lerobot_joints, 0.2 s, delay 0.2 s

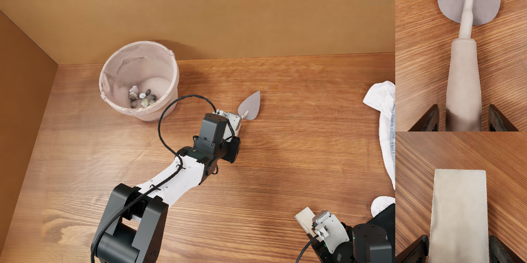R joints 9 55 8 -6 -19 -24, 206 -157 30, 50 41 -76, 64 -77 0, 44. L joints -19 117 66 -3 4 0, 452 76 25, 53 -26 -80, -37 -93 6, 39. Camera 149 0 850, 36 20 -91, 9 -98 -18
{"right_j1.pos": 9.2, "right_j2.pos": 54.7, "right_j3.pos": 7.7, "right_j4.pos": -5.9, "right_j5.pos": -18.9, "right_j6.pos": -23.5, "right_grip.pos": 47, "left_j1.pos": -19.2, "left_j2.pos": 117.1, "left_j3.pos": 65.9, "left_j4.pos": -2.7, "left_j5.pos": 3.9, "left_j6.pos": 0.1, "left_grip.pos": 42}

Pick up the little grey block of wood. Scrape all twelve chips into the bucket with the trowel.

{"right_j1.pos": 8.7, "right_j2.pos": 50.6, "right_j3.pos": 9.5, "right_j4.pos": -12.0, "right_j5.pos": -19.3, "right_j6.pos": -24.0, "right_grip.pos": 80, "left_j1.pos": -19.2, "left_j2.pos": 115.0, "left_j3.pos": 66.1, "left_j4.pos": -5.3, "left_j5.pos": 3.7, "left_j6.pos": 0.3, "left_grip.pos": 62}
